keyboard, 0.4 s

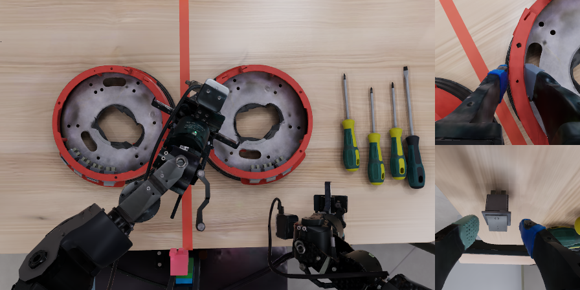R 268 774 -149, 50 87 -1, -1 2 100, 43. L 7 742 87, 23 75 62, 89 10 -45, 13. Camera 808, 4 100 0, 100 -4 0

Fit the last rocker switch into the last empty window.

R> d1 w2 q1 x43 L> x13
